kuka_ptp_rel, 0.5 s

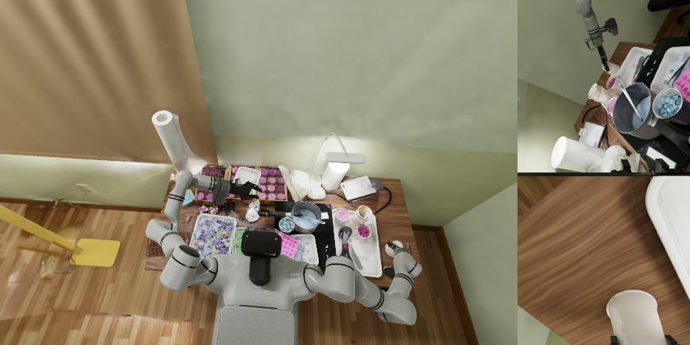R joints -15 83 -80 -65 -119 -38 -8, 249 -651 63, 48 -32 -82, 55 83 0, 54. L joints -35 -95 83 76 82 84 -55, 374 35 292, 11 -88 -46, -48 36 -80, 32. Camera -171 5 1347, 53 2 -85, 6 -100 1

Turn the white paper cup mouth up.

R: PTP_REL {A1 -0.96, A2 -1.12, A3 0.64, A4 -2.35, A5 0.33, A6 -1.73, A7 1.16}
R: GRIP(47.7)
L: PTP_REL {A1 -0.74, A2 0.40, A3 -0.35, A4 -0.45, A5 -0.31, A6 0.65, A7 3.34}
L: GRIP(32.2)
